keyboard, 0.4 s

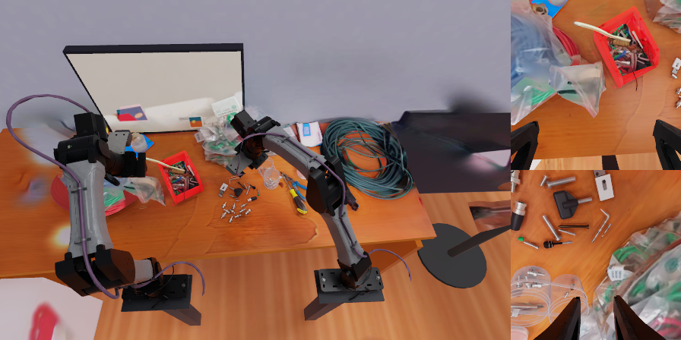R -19 836 595, -19 96 21, -74 -28 61, 25. L -361 680 458, -2 90 44, 100 0 4, 90. Camera 977, 1 83 56, 100 -1 0

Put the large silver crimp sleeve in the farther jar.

R> a71 f32 s46 k1 q4
